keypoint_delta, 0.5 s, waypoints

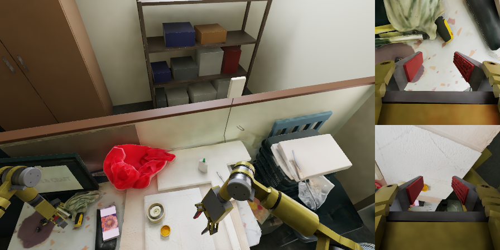R 67 812 222, -33 93 -17, 46 0 -89, 57. L -562 892 252, 6 99 -11, 87 -11 -49, 60. Base. Camera 982, 1 72 70, 100 -2 0

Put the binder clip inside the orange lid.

R500500500498500504502500497 L361481465486510520480493528 B500500500
